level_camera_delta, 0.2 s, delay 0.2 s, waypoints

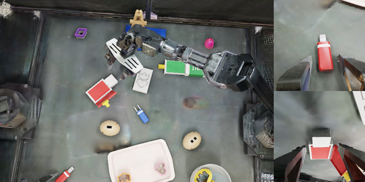R -64 958 321, -28 93 -26, 67 0 -74, 51. L -256 1001 -60, 62 49 61, 70 1 -71, 42. Camera 1015, 1 97 25, 100 -1 0

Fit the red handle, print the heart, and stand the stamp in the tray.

R500500500500501500501 L503502502499499501501
